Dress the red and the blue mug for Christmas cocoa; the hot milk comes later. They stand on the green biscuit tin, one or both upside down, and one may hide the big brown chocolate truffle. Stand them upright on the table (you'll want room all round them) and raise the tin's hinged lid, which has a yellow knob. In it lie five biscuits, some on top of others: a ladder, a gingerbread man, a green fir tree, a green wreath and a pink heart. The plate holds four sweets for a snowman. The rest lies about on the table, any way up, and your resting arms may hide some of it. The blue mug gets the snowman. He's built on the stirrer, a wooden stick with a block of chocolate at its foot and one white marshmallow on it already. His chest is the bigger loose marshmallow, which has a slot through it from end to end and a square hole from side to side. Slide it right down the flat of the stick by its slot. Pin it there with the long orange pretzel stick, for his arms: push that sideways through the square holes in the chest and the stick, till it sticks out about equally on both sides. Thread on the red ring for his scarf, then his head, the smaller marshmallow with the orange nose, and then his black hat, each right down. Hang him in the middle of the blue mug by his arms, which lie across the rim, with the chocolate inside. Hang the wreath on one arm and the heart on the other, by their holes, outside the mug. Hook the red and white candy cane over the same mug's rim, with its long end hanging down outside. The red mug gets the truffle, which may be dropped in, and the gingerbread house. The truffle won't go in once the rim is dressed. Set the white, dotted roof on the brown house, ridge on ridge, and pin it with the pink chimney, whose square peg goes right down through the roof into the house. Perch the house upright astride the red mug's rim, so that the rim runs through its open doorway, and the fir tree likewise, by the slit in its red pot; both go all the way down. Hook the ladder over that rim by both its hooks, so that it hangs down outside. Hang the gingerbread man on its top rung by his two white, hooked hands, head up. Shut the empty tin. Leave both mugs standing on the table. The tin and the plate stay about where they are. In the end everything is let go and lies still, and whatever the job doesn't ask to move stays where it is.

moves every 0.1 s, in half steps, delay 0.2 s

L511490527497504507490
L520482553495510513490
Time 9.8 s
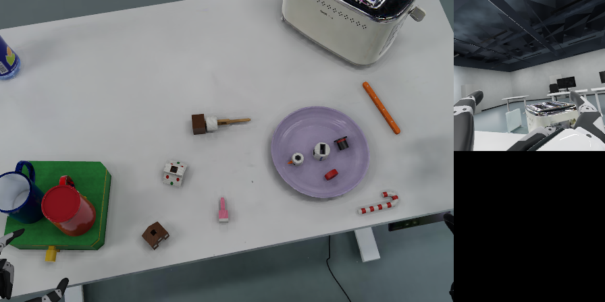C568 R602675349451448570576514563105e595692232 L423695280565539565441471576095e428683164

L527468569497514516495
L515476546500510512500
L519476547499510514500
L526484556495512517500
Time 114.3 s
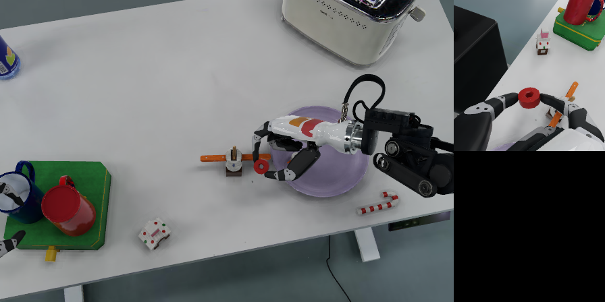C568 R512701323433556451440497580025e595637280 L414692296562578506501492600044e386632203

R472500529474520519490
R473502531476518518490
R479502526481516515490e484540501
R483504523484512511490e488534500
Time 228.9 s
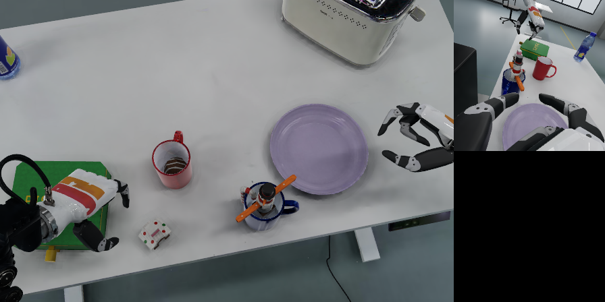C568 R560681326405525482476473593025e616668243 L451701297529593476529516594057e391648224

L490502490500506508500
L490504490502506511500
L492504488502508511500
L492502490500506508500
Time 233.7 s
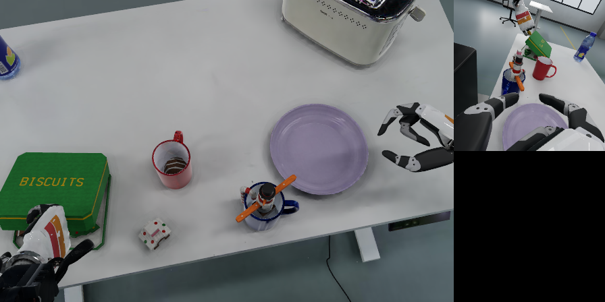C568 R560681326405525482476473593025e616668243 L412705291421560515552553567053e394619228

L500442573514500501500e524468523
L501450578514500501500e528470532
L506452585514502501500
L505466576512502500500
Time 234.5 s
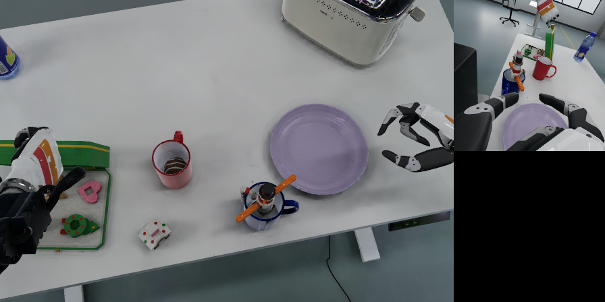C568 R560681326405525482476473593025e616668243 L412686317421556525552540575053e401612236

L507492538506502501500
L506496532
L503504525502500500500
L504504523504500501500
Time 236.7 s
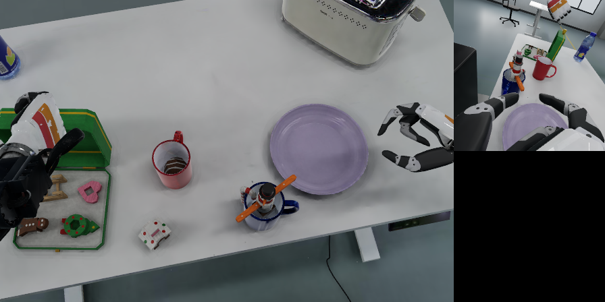C568 R560681326405525482476473593025e616668243 L415679327425562526553532579053e406608240

L500544478493484464500
L500542478493484464500
L498540477492484466500
L498542477492484466500
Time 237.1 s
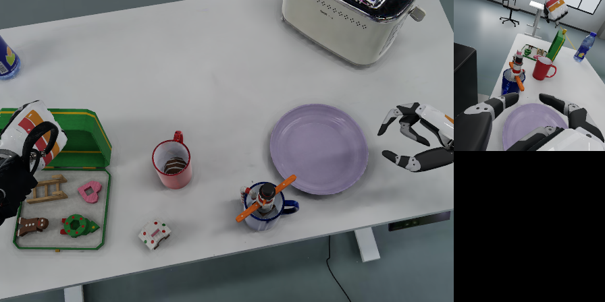C568 R560681326405525482476473593025e616668243 L416686323442580516552521583053e402611237

L500542478493484464500
L498542477493486464505
L498542477492486466505
L499544475490484466500
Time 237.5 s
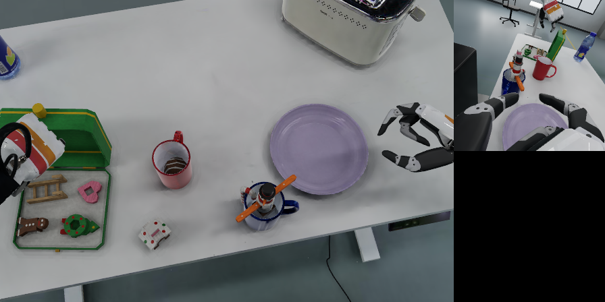C568 R560681326405525482476473593025e616668243 L418693319463593507548513587053e398616234

L501544476491484464500
L498542477492484466500
L498542477492484466500e483538484
L501544476492486466500e483540484
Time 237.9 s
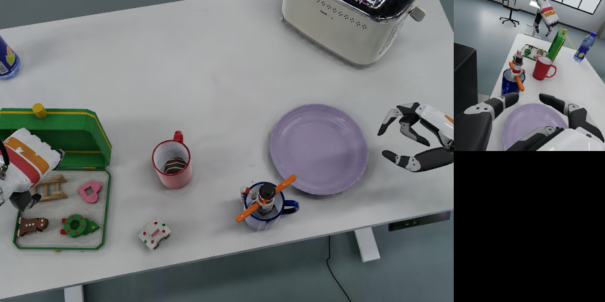C568 R560681326405525482476473593025e616668243 L419701315487599499541506591053e395621232

L496554469490484466500
L498550471490484466505
L499544475490486466505
L501544476492486466505
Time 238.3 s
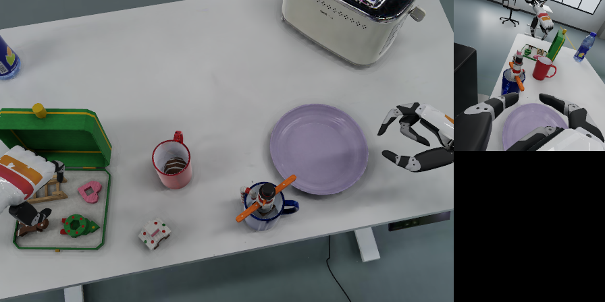C568 R560681326405525482476473593025e616668243 L420709311513599494533501595053e392628230

L502542478492486470505
L501532482494490480500
L502526488496494487500
L504522491498496489500
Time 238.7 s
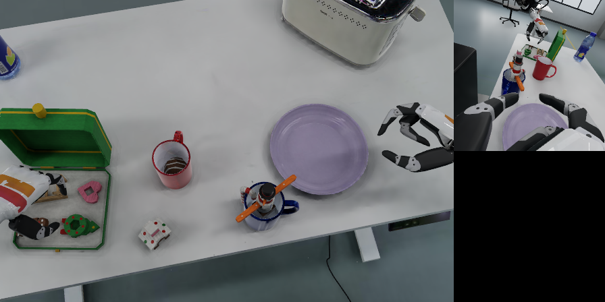C568 R560681326405525482476473593025e616668243 L420716307535593492524500597054e391634229

L502522492498496489500
L503518494498496491500
L503516494497498493500
L503512496499498494500
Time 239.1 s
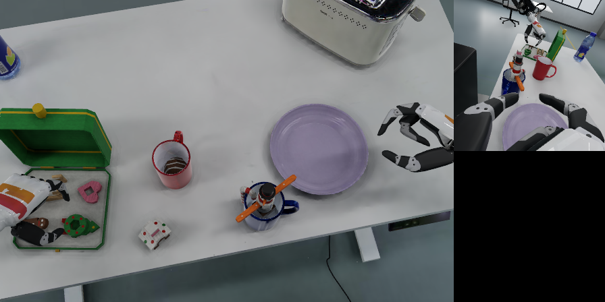C568 R560681326405525482476473593025e616668243 L421720305542590492521499598054e391638229

L500512498499498494500
L503512496499498494500
L503512496499498496500
L503506496
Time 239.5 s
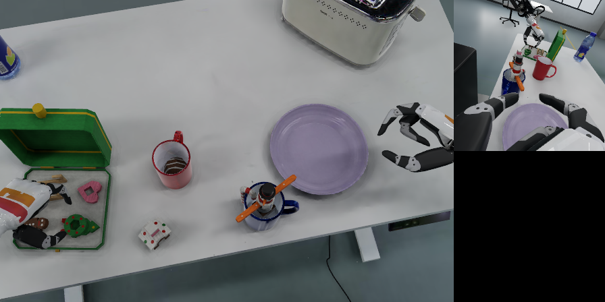C568 R560681326405525482476473593025e616668243 L421722304546588491519499598054e392640229

Le497508493
Le497508493
L495506495
L496504497
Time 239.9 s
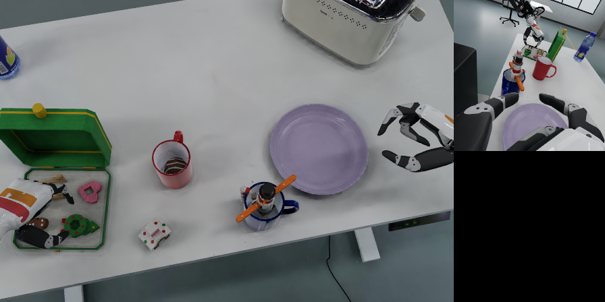C568 R560681326405525482476473593025e616668243 L422722305548587492519499598054e392641229

hold
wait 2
L504514501
L506526499500500498500
L511530496
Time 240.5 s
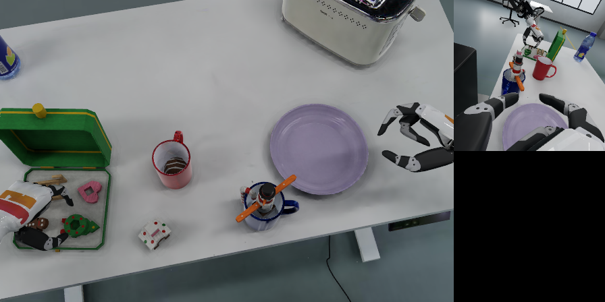C568 R560681326405525482476473593025e616668243 L422723304548588491519499598054e391642229

L511526496498502498500
L508520500
L506512501
L506510499500502500493
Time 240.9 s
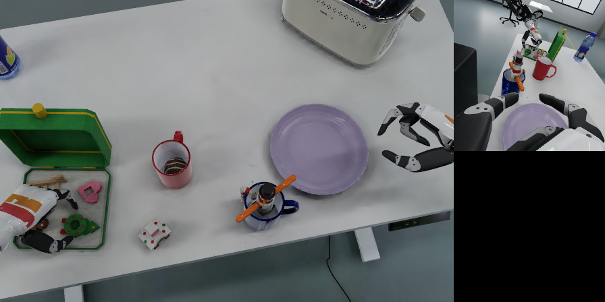C568 R560681326405525482476473593025e616668243 L423728304548587491519500598054e392645230

L506510499500502500493
L506512499
L507512497
L505512497e501516494
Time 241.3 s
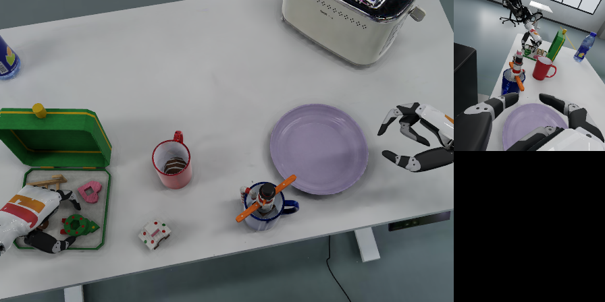C568 R560681326405525482476473593025e616668243 L423730304548587491520500598054e393647231

L502508498500500500491e499514494
L499510494498498500491
L501504496498500500460
L502502498500500500460
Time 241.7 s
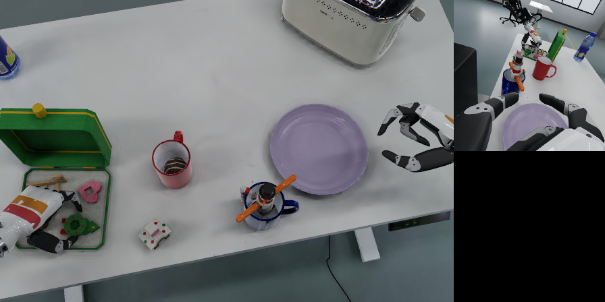C568 R560681326405525482476473593025e616668243 L424731304548587491520499598047e393649230

L502500500500500500463
L502500500500500500463
L502500500500500500463
L502500500
